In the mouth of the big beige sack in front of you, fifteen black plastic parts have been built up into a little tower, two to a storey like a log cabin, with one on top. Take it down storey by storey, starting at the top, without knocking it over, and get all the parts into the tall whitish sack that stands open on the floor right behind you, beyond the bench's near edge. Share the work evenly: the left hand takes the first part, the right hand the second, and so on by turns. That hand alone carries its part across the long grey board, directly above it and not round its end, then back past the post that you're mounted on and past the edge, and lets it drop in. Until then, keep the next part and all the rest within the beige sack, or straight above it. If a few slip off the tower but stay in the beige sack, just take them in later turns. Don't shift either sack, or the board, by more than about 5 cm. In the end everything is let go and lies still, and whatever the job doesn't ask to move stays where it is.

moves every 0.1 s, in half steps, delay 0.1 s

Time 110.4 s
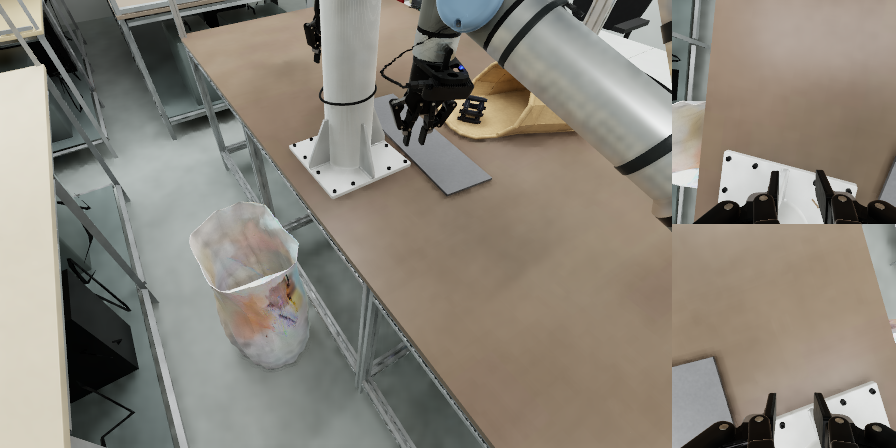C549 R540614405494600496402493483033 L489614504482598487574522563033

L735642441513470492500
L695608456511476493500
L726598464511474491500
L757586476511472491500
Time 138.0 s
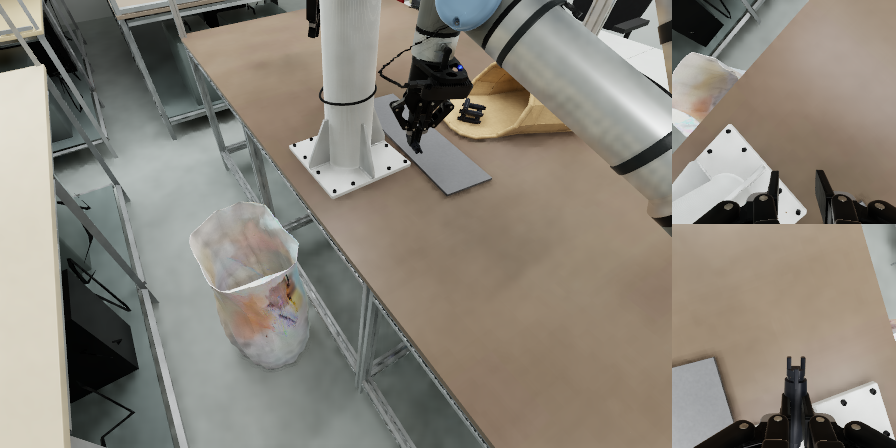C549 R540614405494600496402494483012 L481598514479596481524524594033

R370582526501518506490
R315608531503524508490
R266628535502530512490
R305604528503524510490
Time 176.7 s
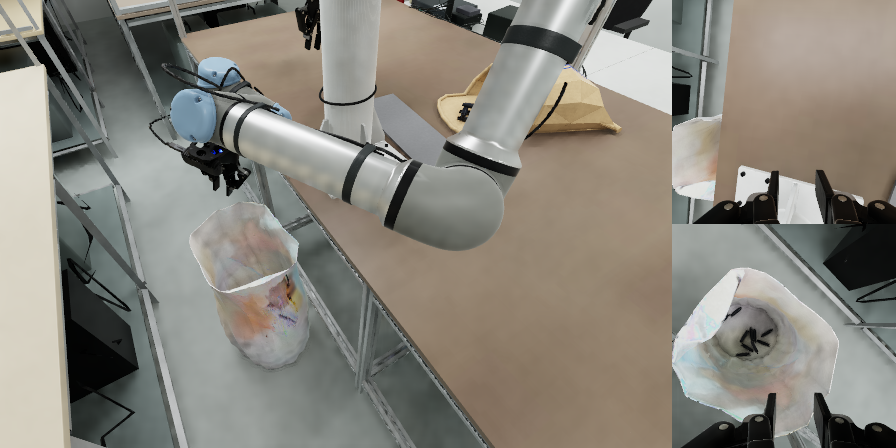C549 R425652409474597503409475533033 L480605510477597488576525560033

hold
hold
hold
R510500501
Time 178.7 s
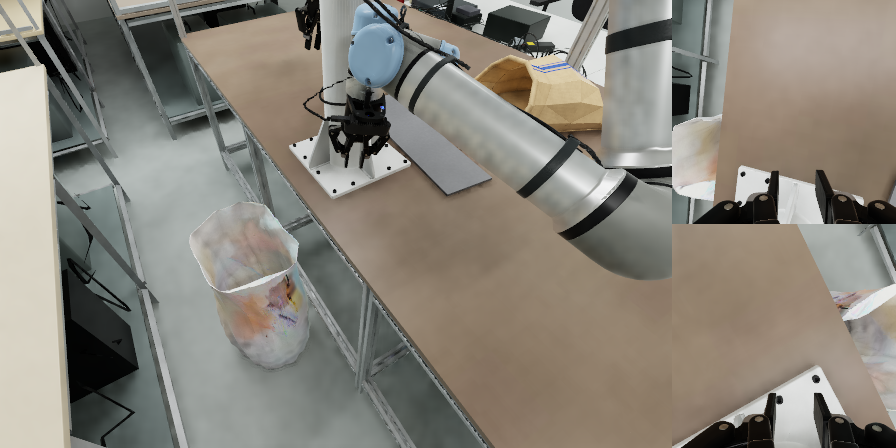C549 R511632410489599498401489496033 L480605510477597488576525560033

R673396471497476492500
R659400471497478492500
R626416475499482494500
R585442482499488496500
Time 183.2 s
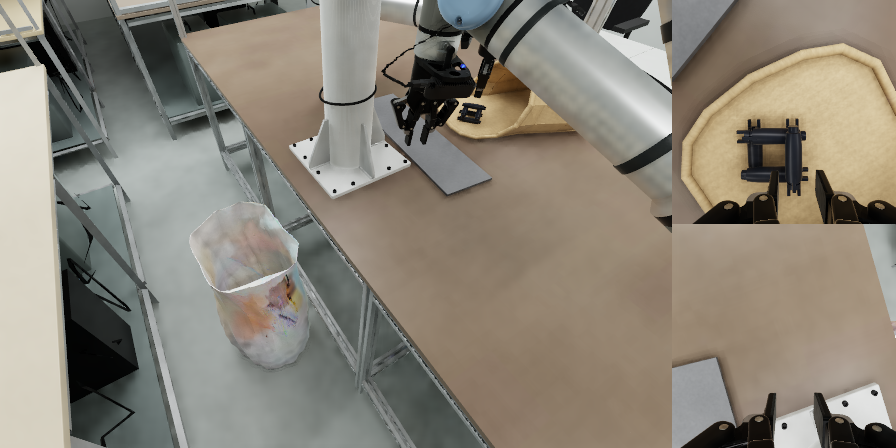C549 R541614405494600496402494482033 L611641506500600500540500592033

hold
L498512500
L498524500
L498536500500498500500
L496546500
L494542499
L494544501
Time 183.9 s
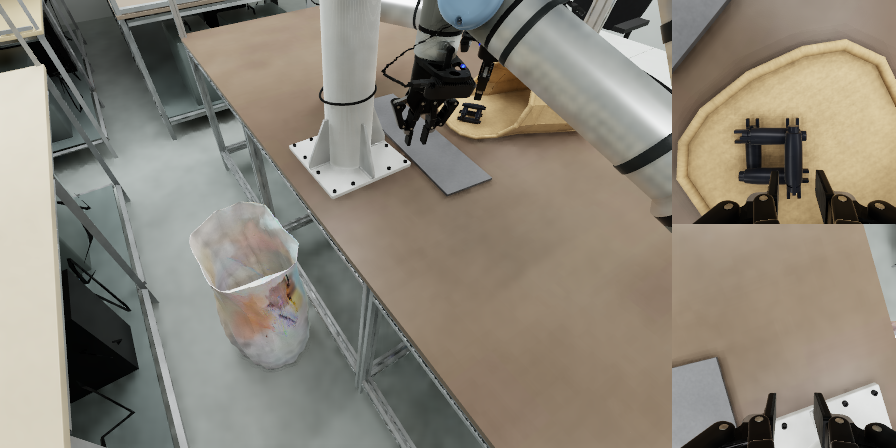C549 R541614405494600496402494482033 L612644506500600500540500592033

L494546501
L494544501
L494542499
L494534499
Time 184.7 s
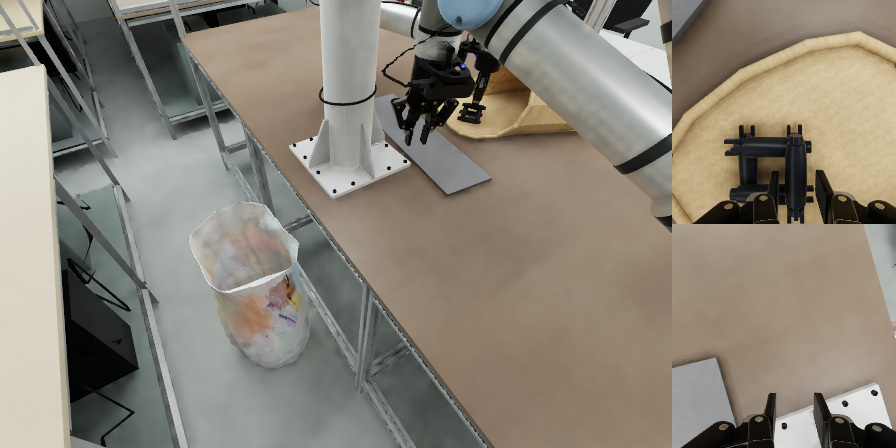C549 R541614405494600496402494482033 L611651506500600500539500592033

L496506500500500500467
L496504500500500500471
L496504500500500500472
L496496500500500500485
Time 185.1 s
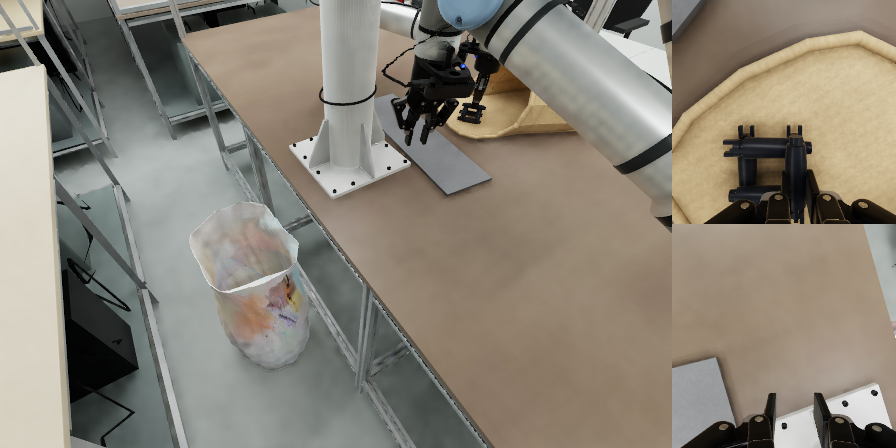C549 R541614405494600496402494482033 L611652506500600500539500592013

L496488500500500500488
L496476500500500500488
L498464500500500500488
L498456500
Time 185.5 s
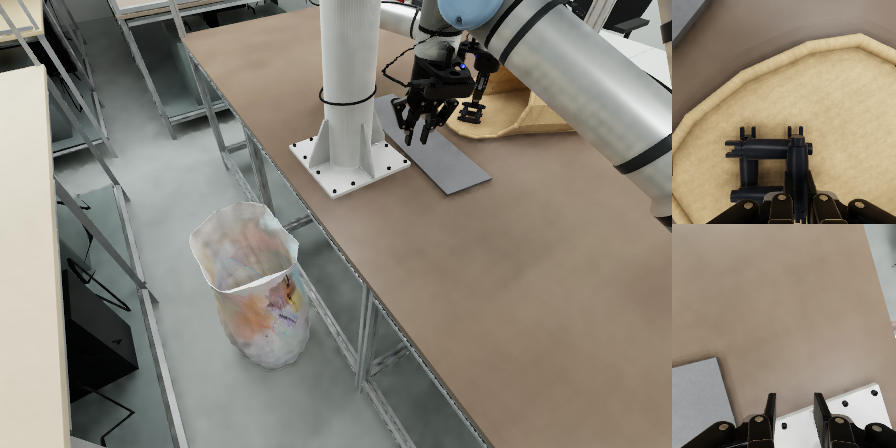C549 R541614405494600496402494482033 L611651506500600500539500592011

L500452502
L501448504
L501448504
L504456502
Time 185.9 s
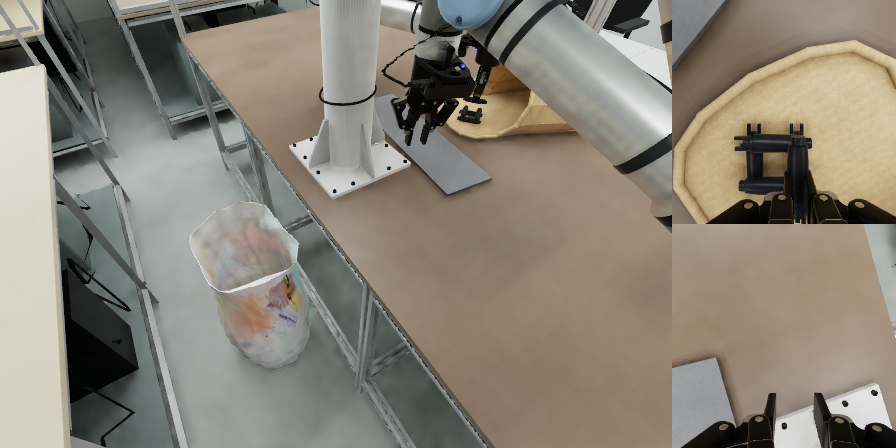C549 R541614405494600496402494482033 L610646506500600500539500592011

L504468502
L504478502
L504486500
L506488501
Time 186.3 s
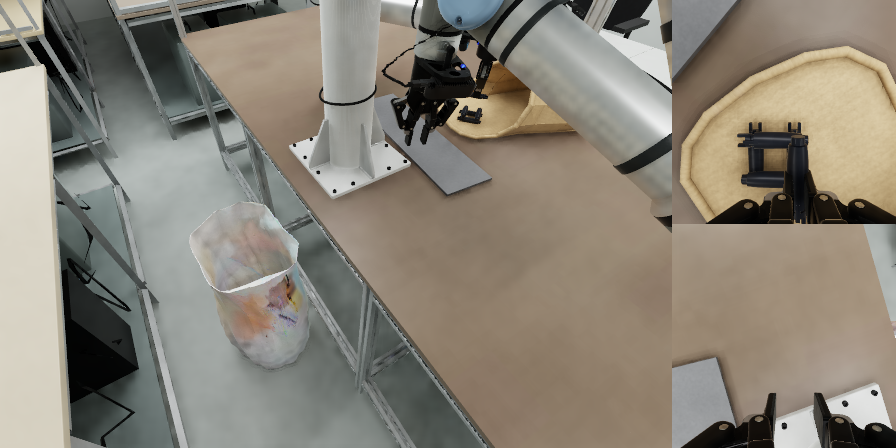C549 R541614405494600496402494482033 L610642506500600500539500592012

L506492501
L506492501
L504494500
L504496499
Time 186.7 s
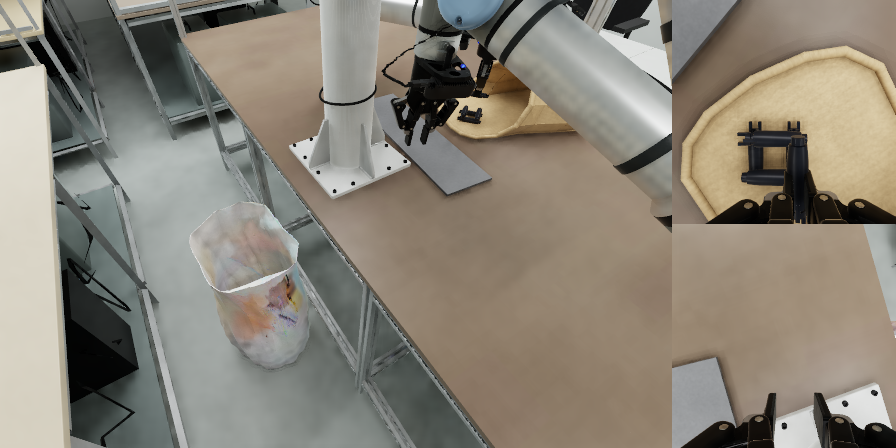C549 R541614405494600496402494482033 L610641506500600500539500592012

L502498500
hold
hold
hold
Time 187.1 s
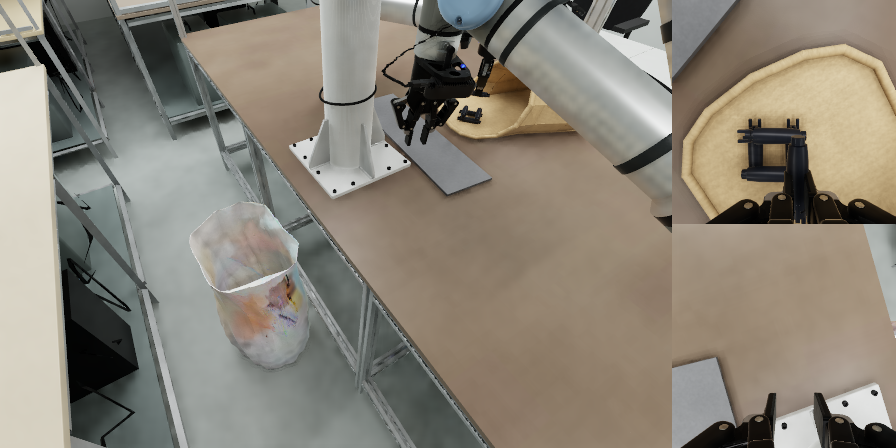C549 R541614405494600496402494482033 L611641506500600500539500592012

hold
L490504497
L467510490500502502490
L432518479498506504490
L385528468497510506490
L336532457497516508490
L290532452495520509490
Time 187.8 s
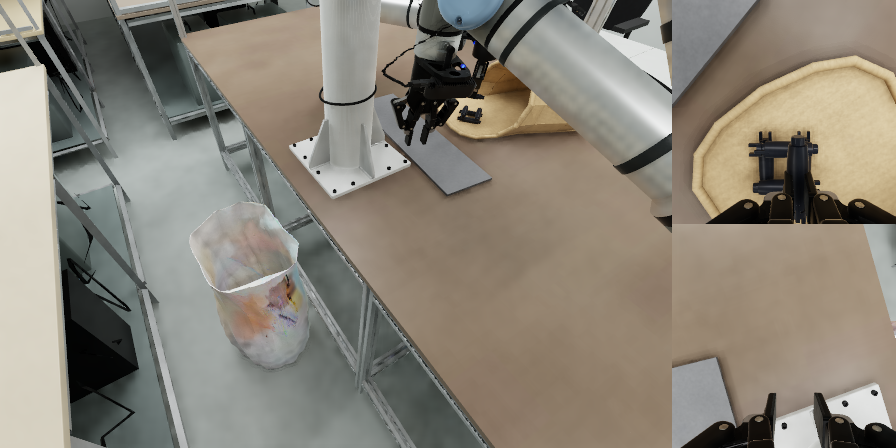C549 R541614405494600496402494482033 L604642504499600499541501591012

L250526451495524511490
L295518462495518509490
L273506466495520509490
L249490473493522509490
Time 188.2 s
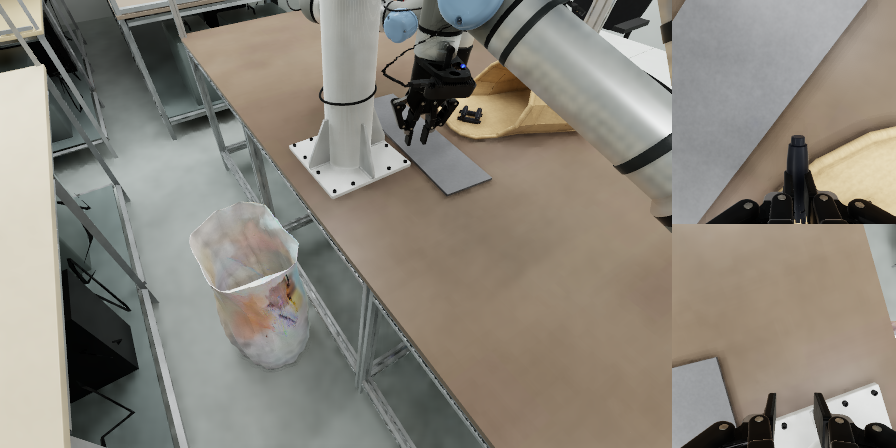C549 R541614405494600496402494482033 L579645498495600497549505587012

L297488481495518507490
L268472487493522509490
L248452499493524511490
L296456501493520509490
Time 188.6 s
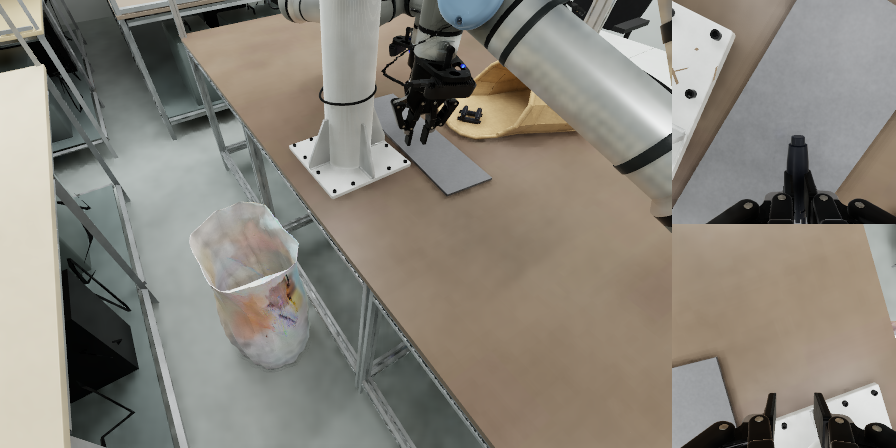C549 R541614405494600496402494482033 L553644495492600495556509583012

L275436512493522509490
L265416523491524509490
L251394537491528511490
L304410534491522509490
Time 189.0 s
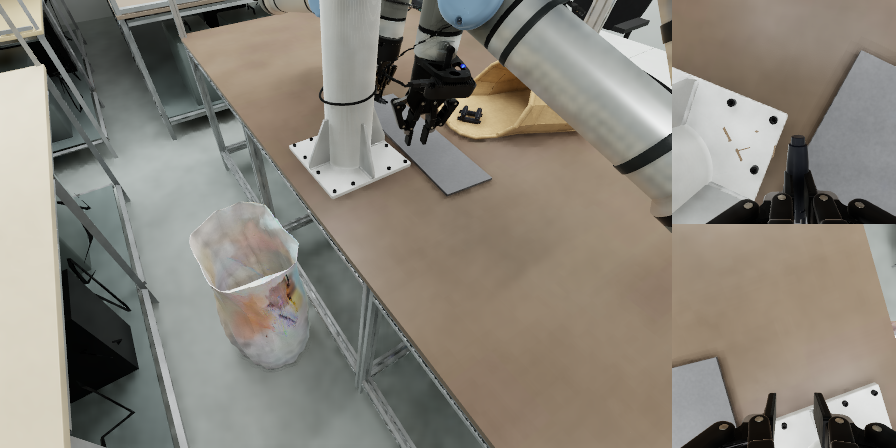C549 R541614405494600496402494482033 L525637496487599493563514577012

L311396543491522509490
L326388551491522509490
L332376558491522509490
L345374561491522509490
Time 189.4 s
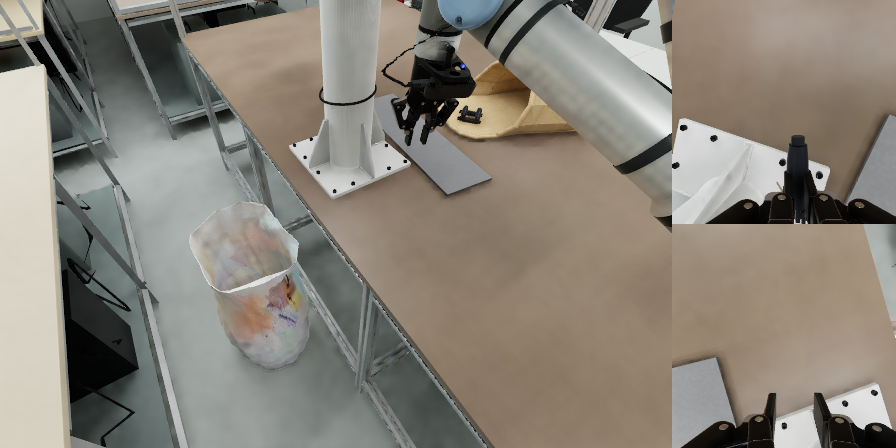C549 R541614405494600496402494482033 L501624501483598490569519570012

L368380558491520507490
L397398552493516507490
L427422539495512505490
L454450527498508504490
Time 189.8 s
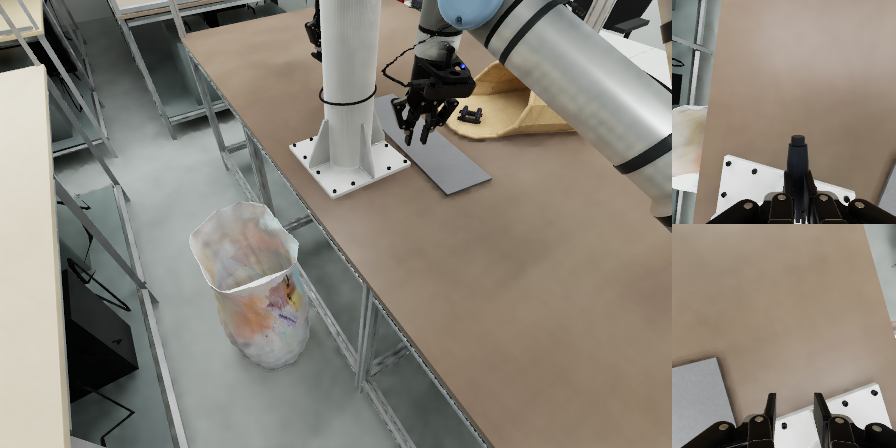C549 R541614405494600496402494482033 L485610508479597488574524563012

L472470517
L485486508
L491494505
L496498503
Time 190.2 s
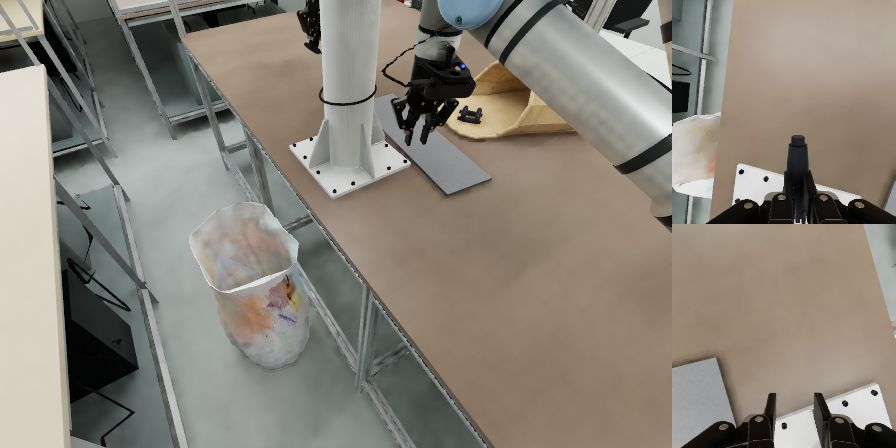C549 R541614405494600496402494482033 L481605510478597488575525561012

L496498501
hold
hold
hold
L499510492
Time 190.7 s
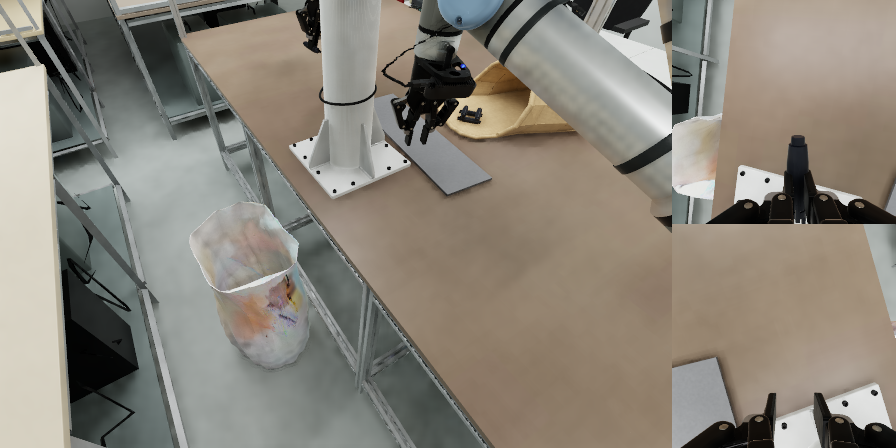C549 R541614405494600496402494482033 L480605510477597488575525561012

L496534465500494500490
L487568426502490498490
L475608374502484498490
L454642323502478496490
L427668275502472496490
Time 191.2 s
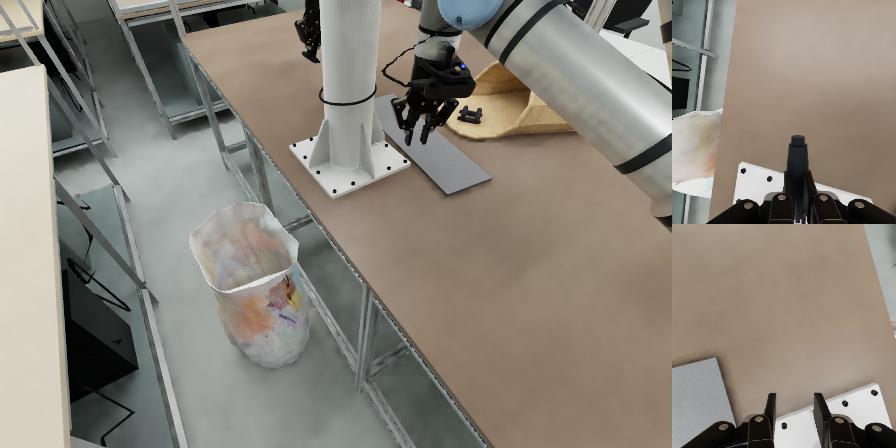C549 R541614405494600496402494482033 L479612503478597488573525563012

L434634314502476498490
L408640287500472498490
L378638263500470498490
L397608308500476498490
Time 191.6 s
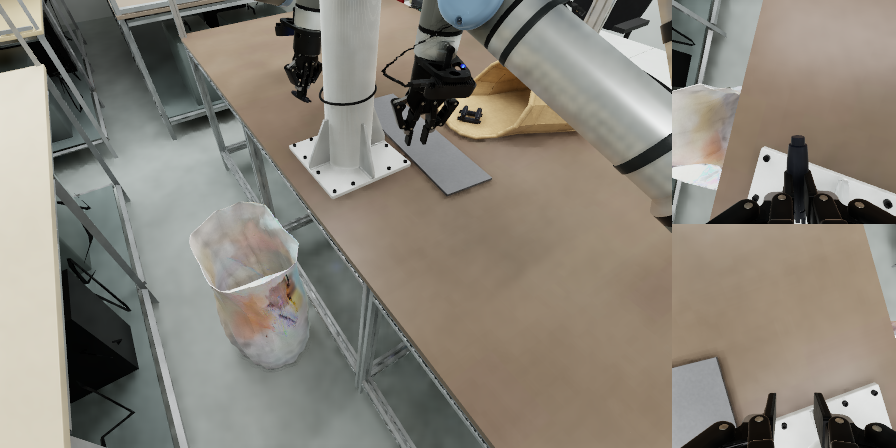C549 R541614405494600496402494482033 L470630479480597487566523571012

L366608282498472498490
L397574338498478498490
L366572312496474500490
L340566297496472500490
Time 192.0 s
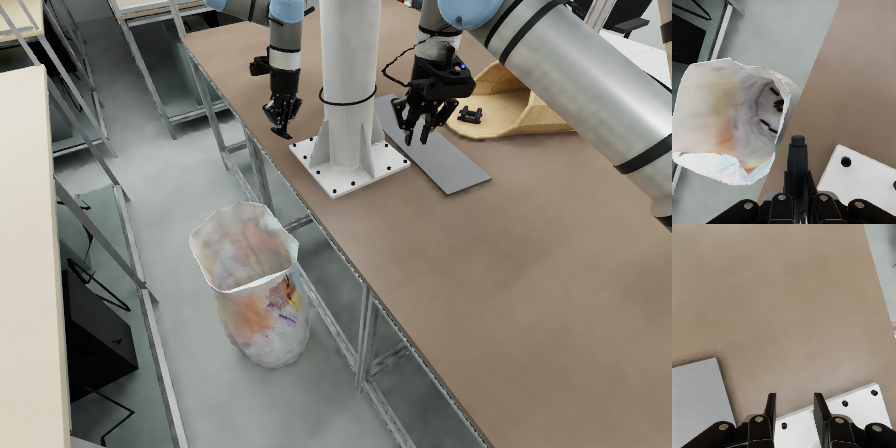C549 R541614405494600496402494482033 L456643455483597485558523578012

L366550334496476500490
L348542328496474500490
L347530338496476501490
L351522350494476501490
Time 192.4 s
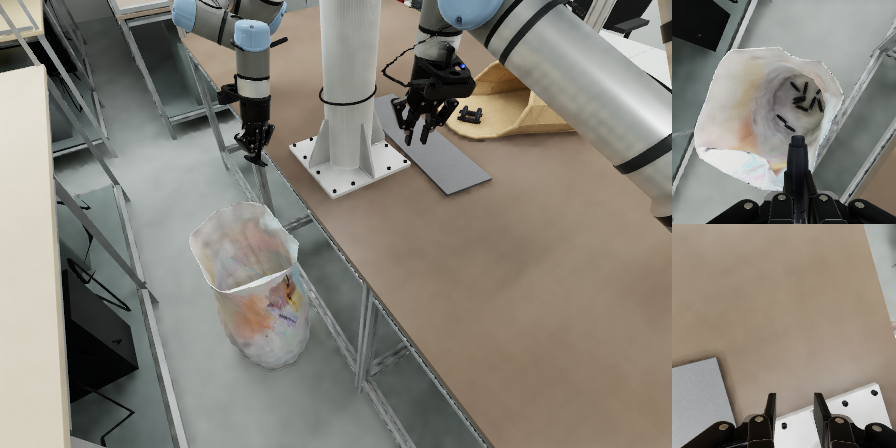C549 R541614405494600496402494482033 L439650433485597482550524583012

L378514380496482501490
L416506417496486500490
L450502449498492500490
L473500472
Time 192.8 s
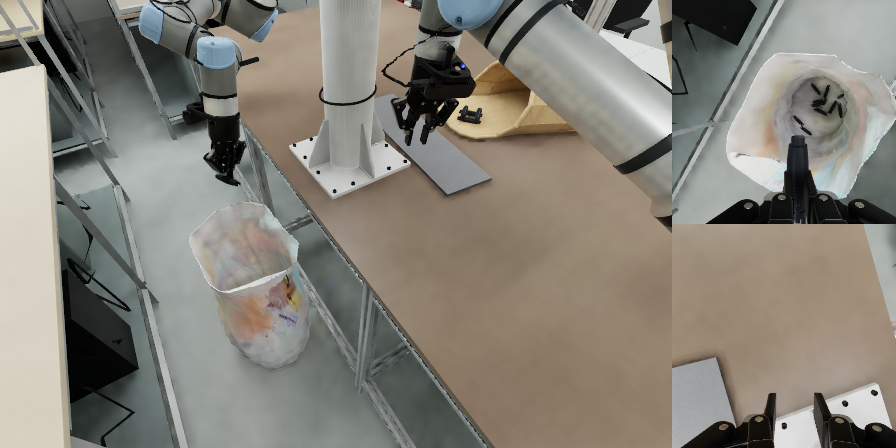C549 R541614405494600496402494482033 L424652419486597479543525587012

L488500486
L495500491
L499500494
L500500496
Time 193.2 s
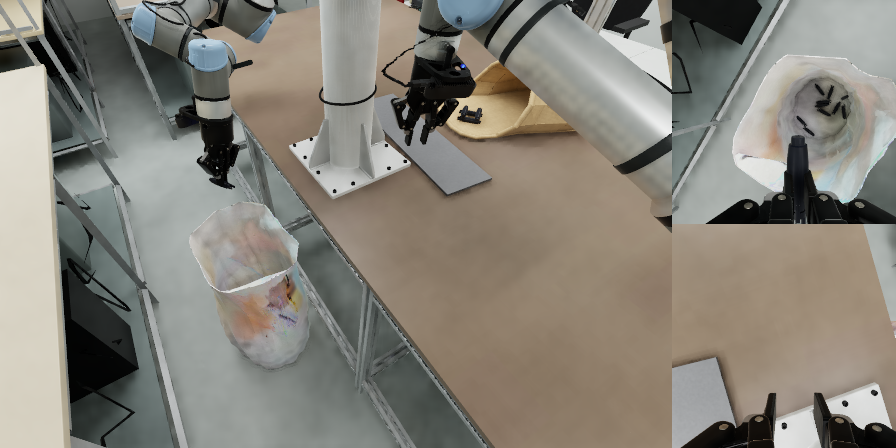C549 R541614405494600496402494482033 L421652416487597478542525587012

hold
hold
hold
hold
L502500502500500500521
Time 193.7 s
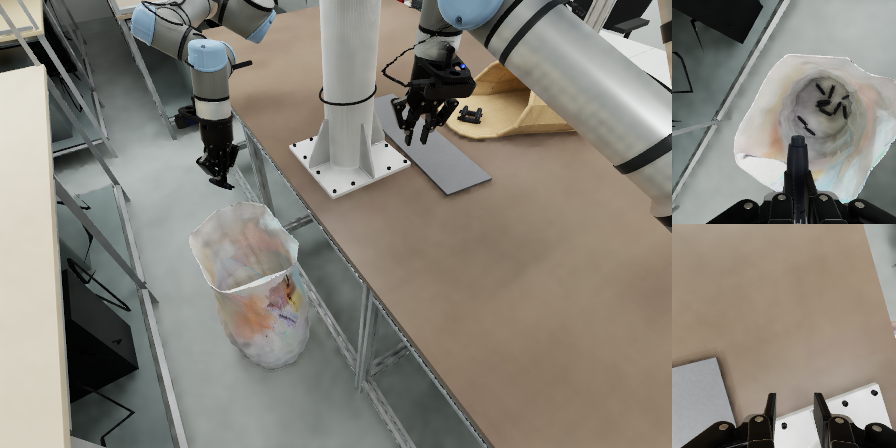C549 R541614405494600496402494482033 L421652416487597478542526587012

L502500502500500500521
L502500502500500500521
L502500502500500500521
L502500502500500500514
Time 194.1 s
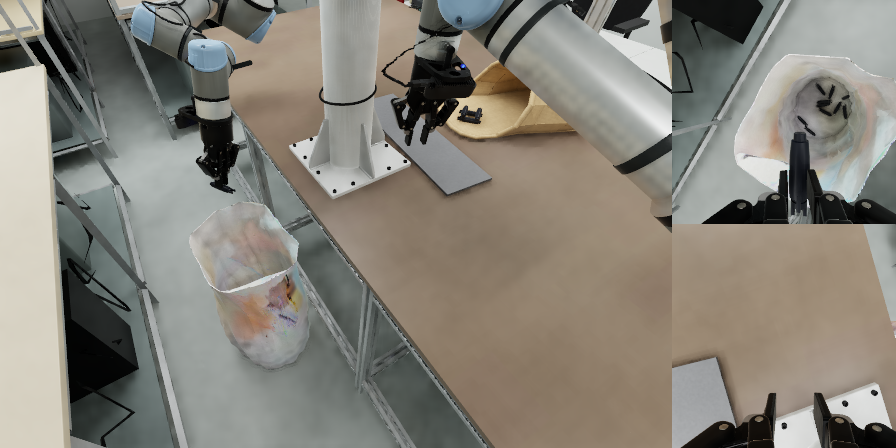C549 R541614405494600496402494482033 L421652416486597478542526587026

hold
hold
hold
hold
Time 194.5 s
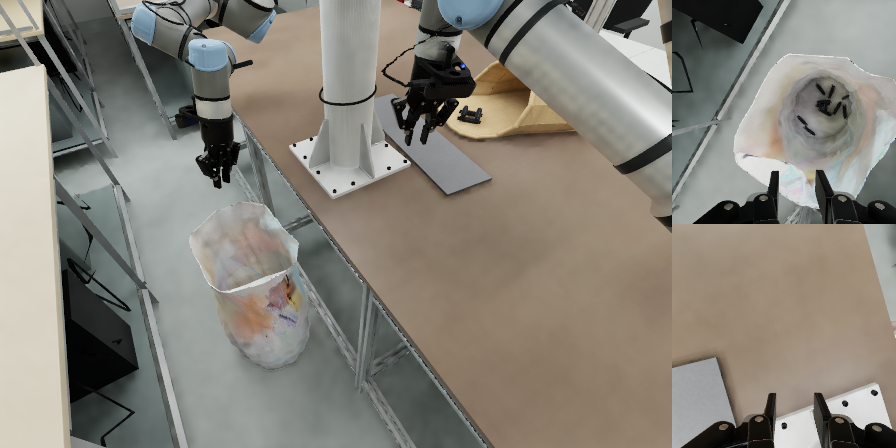C549 R541614405494600496402494482033 L422652416487597478542526587033

hold
L507500507
L534500531502498502500
L572496567
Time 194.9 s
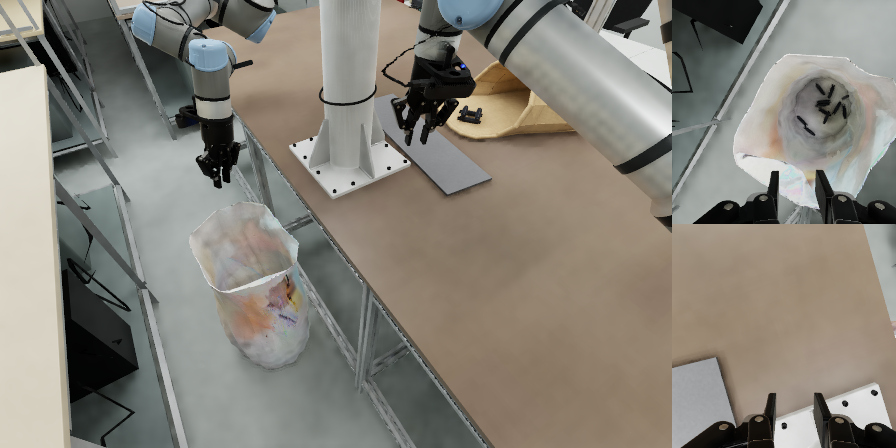C549 R541614405494600496402494482033 L422652416486597478542526587033

L617488613505496505500
L657474663505494507500
L690454709507492507500
L654458674505492507500
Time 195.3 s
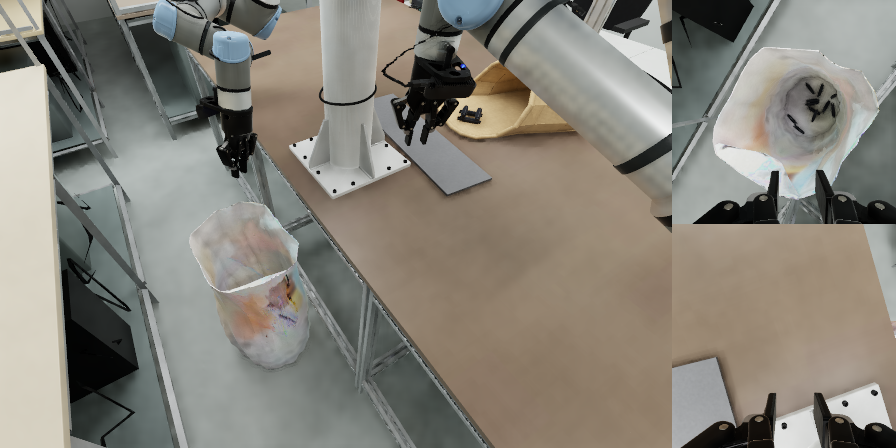C549 R541614405494600496402494482033 L434651428485597479540525588033

L662434702505492507500
L665406726505490509500
L630418684503492506500
L635390710503490506500
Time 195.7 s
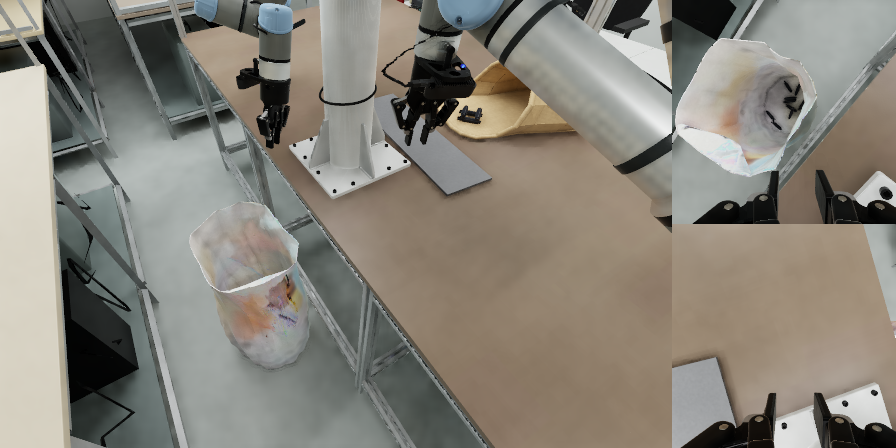C549 R541614405494600496402494482033 L455644453483597481536524590033

L594412655501492504500
L598384684501492506500
L596354703501490506500
L574378666501492506500
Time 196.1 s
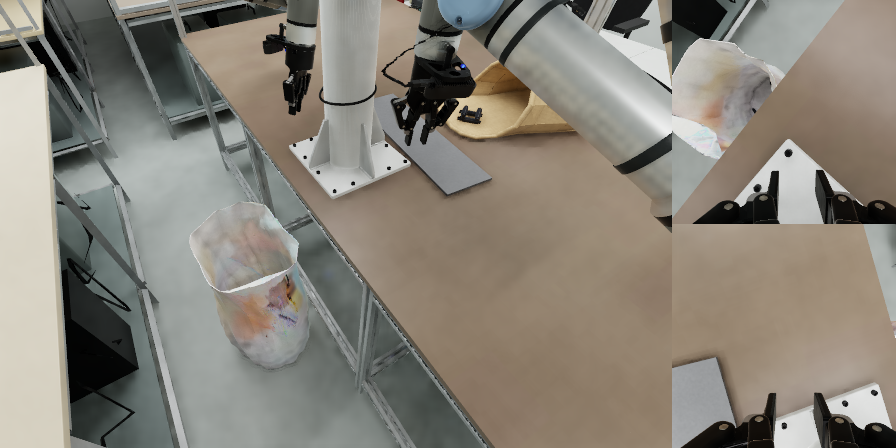C549 R541614405494600496402494482033 L469632475481596482532524592033

L568354678501490506500
L555346674499490506500
L545338669500490504500
L534348651498492504500
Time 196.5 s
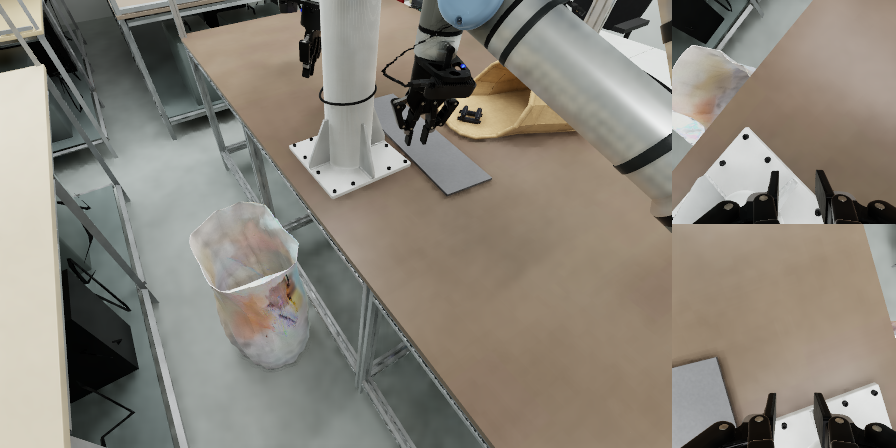C549 R541614405494600496402494482033 L478615497479596481528524593033

L522378616498494502500
L513418576
L507452543
L503474521
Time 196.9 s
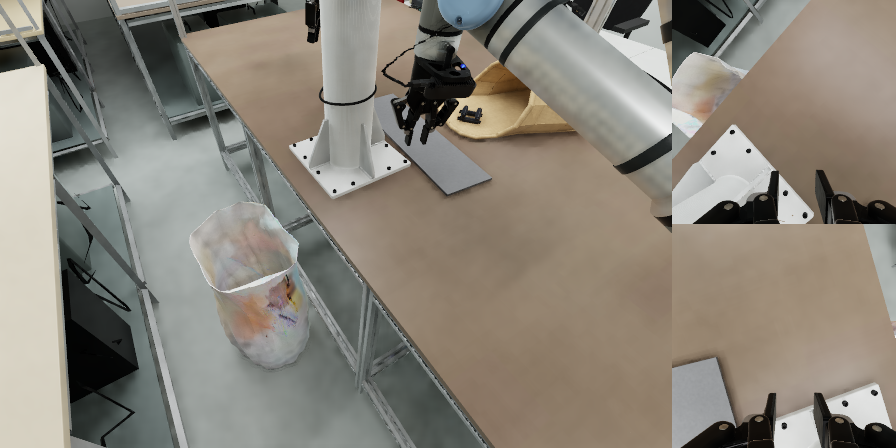C549 R541614405494600496402494482033 L481600512479596480525525593033

L501488510
L500494504
hold
hold
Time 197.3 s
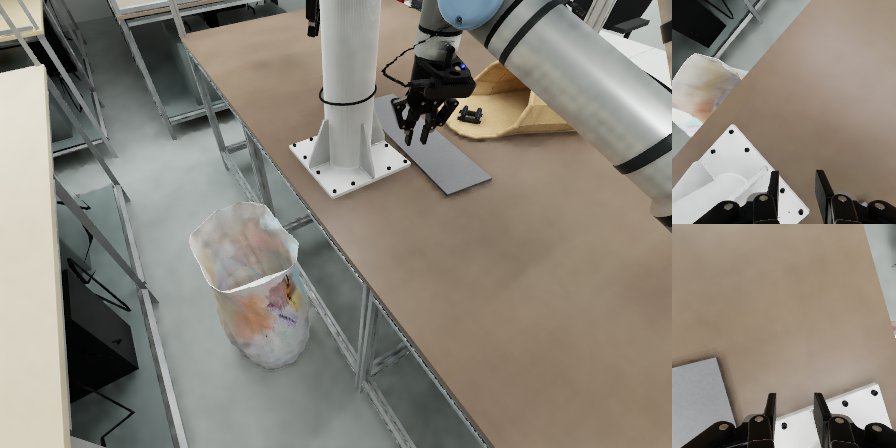C549 R541614405494600496402494482033 L481597514479596480525525594033

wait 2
R501506506500502500500
R503524521500506498500
R506552547499512496500
R516586581497520494500
R533616623497528492500
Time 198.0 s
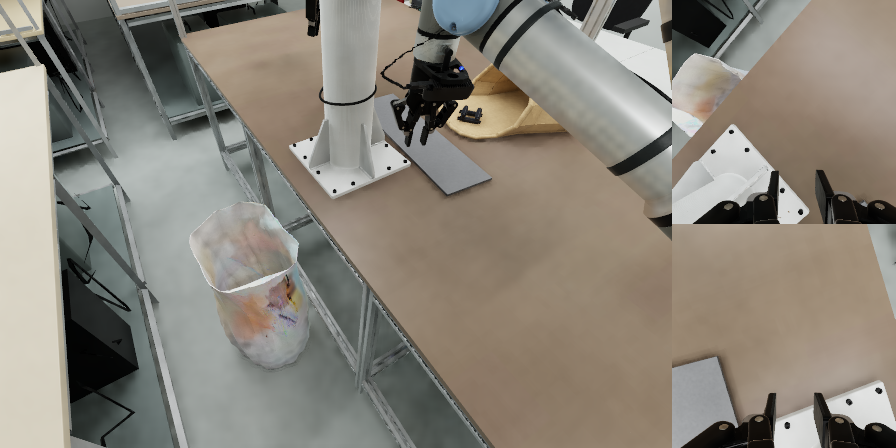C549 R541616407495600496401494485033 L481597514479596480525525593033

R560636669495534491500
R594646713497540492500
R585614678497534494500
R617608708499536494500
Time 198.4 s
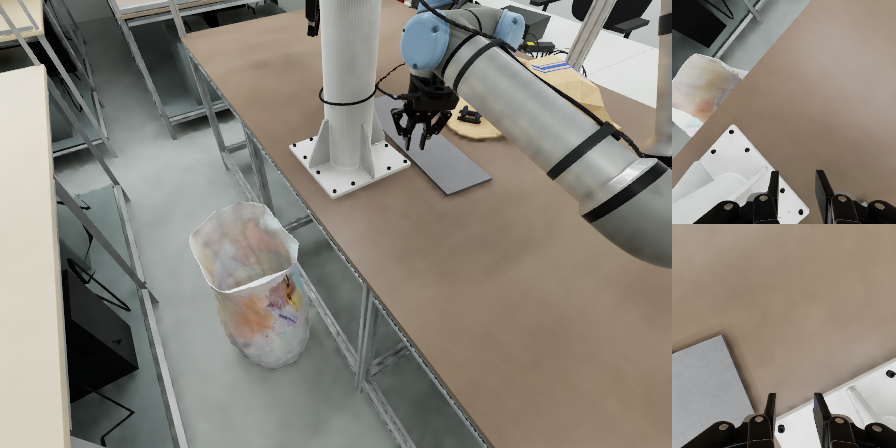C549 R547632425498600494400498498033 L481597514479596480525525593033

R654594735501540494500
R631568692500532496500
R670556721502536496500
R633534662502526498500
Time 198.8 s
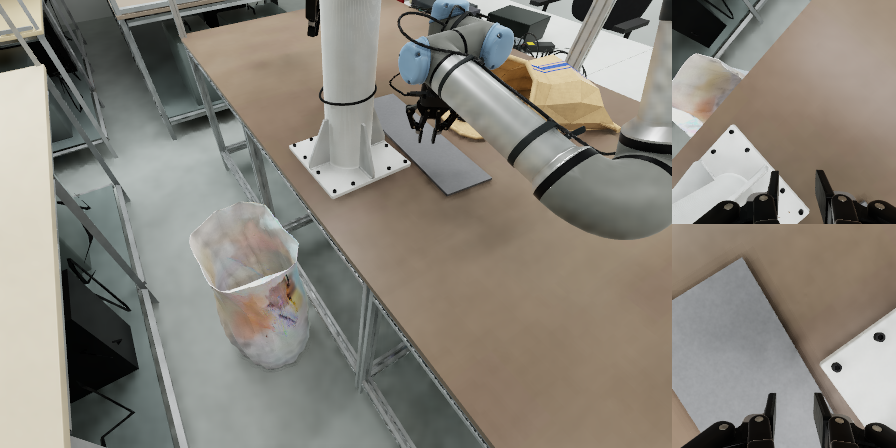C549 R562644449500600494401501513033 L481597514479596480525525593033

R670520689504530499500
R702502705506532499500
R671496666506526499500
R692478673508528499500
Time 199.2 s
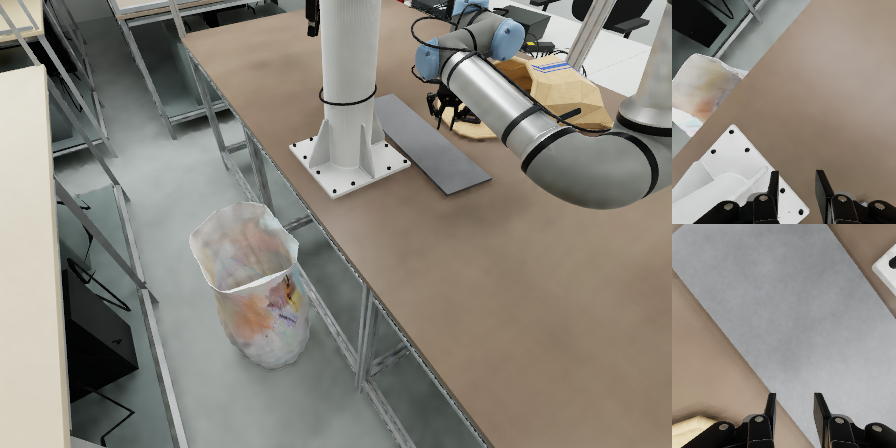C549 R581647472500600495403501525033 L481597514479596480525525593033

R693464663508526499500
R685458648508524499500
R654458620506520499500
R607468580504514500500
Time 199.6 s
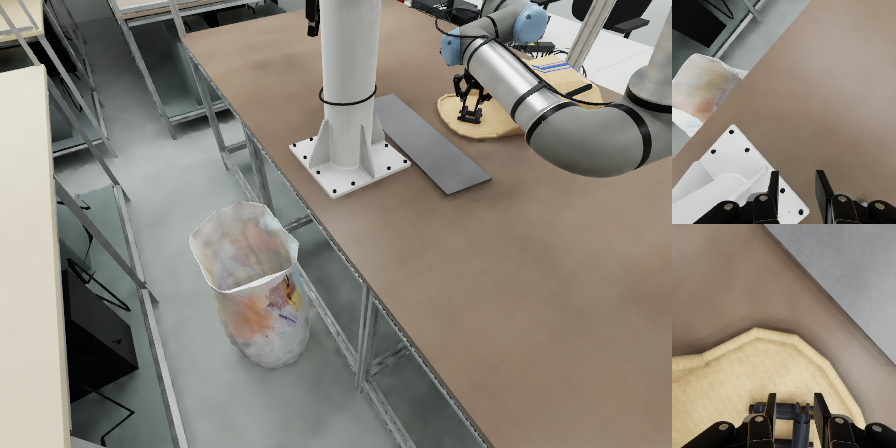C549 R604644491500600498407501536033 L481597514479596480525525593033

R565480548502508500500
R533488524
R515494512
R507496507
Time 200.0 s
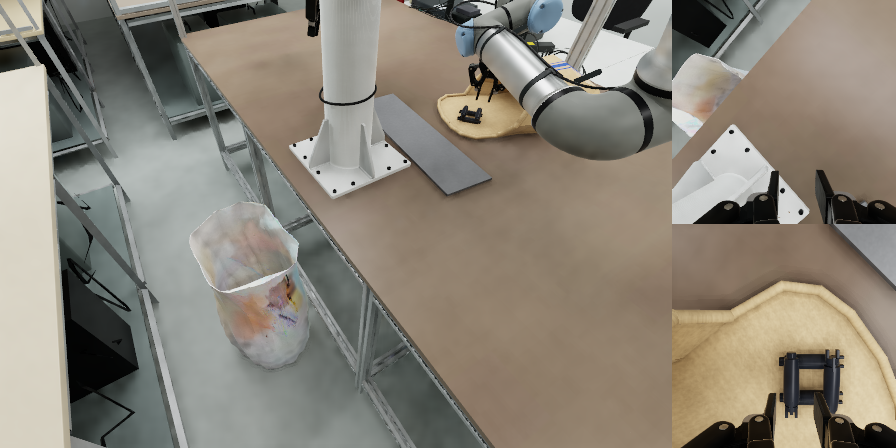C549 R614642498500600499408500540033 L481597514479596480525525594033

R503498504
hold
hold
hold
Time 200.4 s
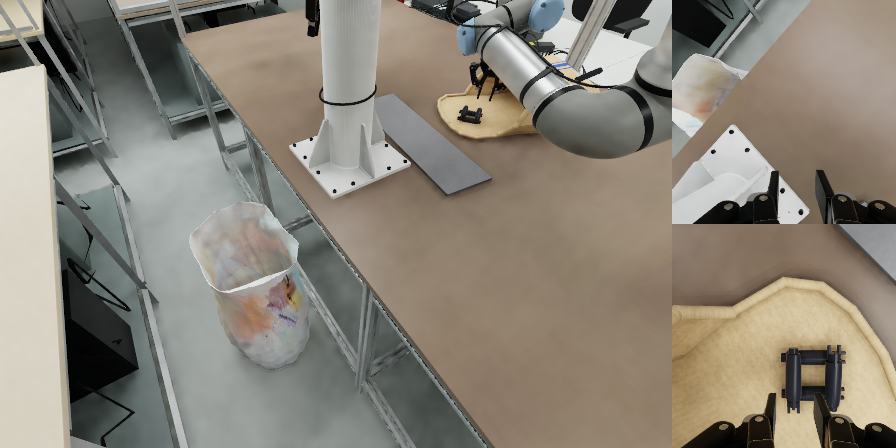C549 R614641499500600499409500540033 L481597514479596480525525594033

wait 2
R498512500
R498524500
R498536498
R496546498
R497550496
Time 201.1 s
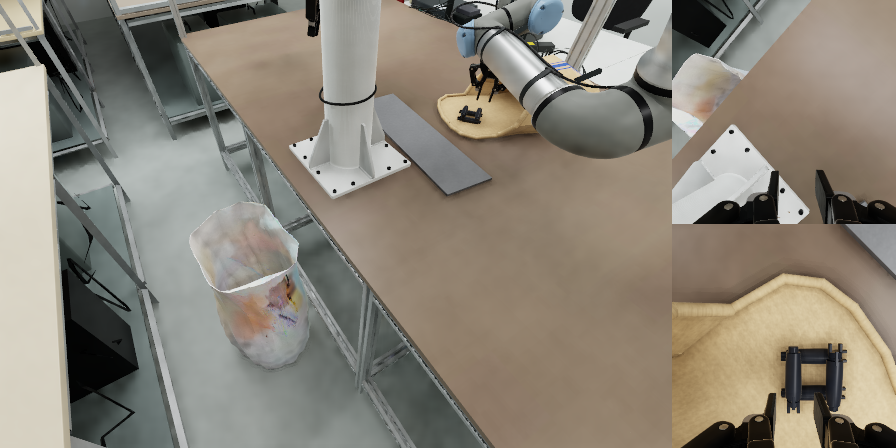C549 R615643500500600500408500540033 L481597514479596480525525594033

R499554496
R499546496
R499546496
R499546496
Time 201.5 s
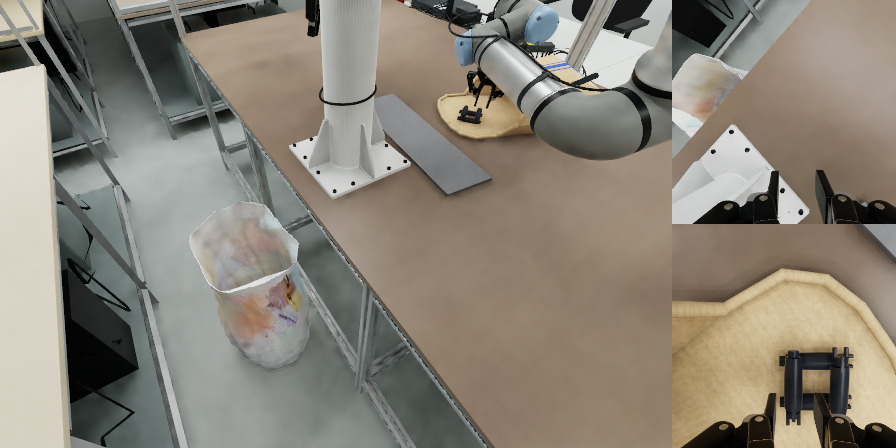C549 R615648500500600500408500540033 L481597514479596480525525594033

R499544496
R499542496
R499534496
R497526496
